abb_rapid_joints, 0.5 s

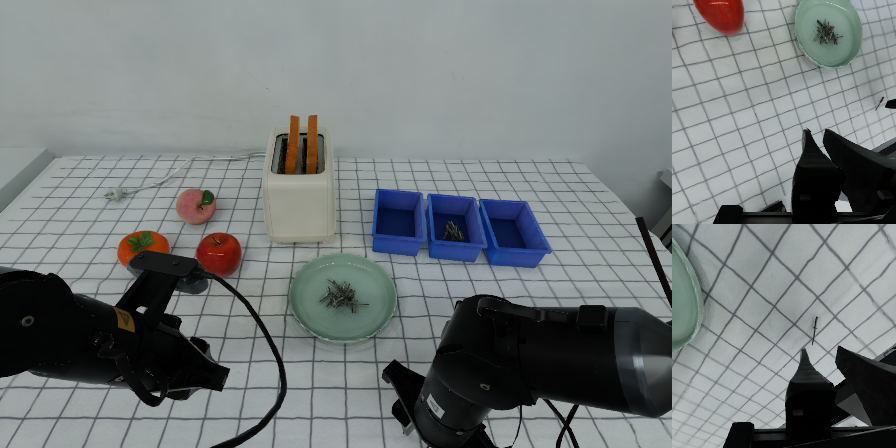R joints 55 93 -50 -1 50 107, 154 -81 51, 1 0 -100, -75 -66 -1, 37. L joints -23 64 -37 -12 46 2, 204 176 126, 27 -27 -92, -35 -92 17, 20. Camera 18 37 513, 74 -2 -67, -2 -100 2
T_ROB_R: MoveAbsJ [54.9,93.5,-49.9,-1.3,50.1,106.6], vmax, fine, tool0;
T_ROB_R: g_MoveTo 37.5;
T_ROB_L: MoveAbsJ [-22.5,63.6,-36.9,-12.1,45.9,1.9], vmax, fine, tool0;
T_ROB_L: g_MoveTo 19.9;

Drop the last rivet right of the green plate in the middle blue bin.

T_ROB_R: MoveAbsJ [54.8,94.4,-50.1,-0.7,50.6,105.9], vmax, fine, tool0;
T_ROB_R: g_MoveTo 38.4;
T_ROB_L: g_MoveTo 20.0;
